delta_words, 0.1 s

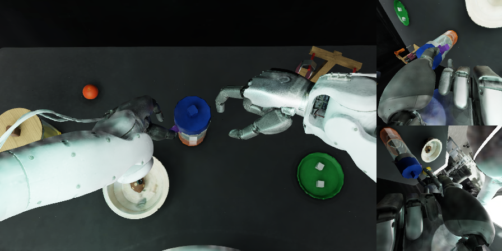R 81 643 171, -56 79 -26, 41 -1 -91, 41, tips -56 -66 200, -52 -117 200, -26 -72 102, -8 -80 92, 10 -87 83. L -55 765 188, 42 90 -11, -54 34 77, 37, tips -47 74 194, -46 121 194, -23 77 100, -6 82 91, 13 89 80. Camera 951, 0 97 24, 100 0 0

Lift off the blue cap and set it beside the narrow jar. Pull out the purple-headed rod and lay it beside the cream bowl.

R left 39 down 33 away 23 tipaway 5 ccw 4 tipright 10 open 3t500500500i500500500r500500500 L right 0 tipaway 0 close 1t500500500i500500500m500500500r500500500
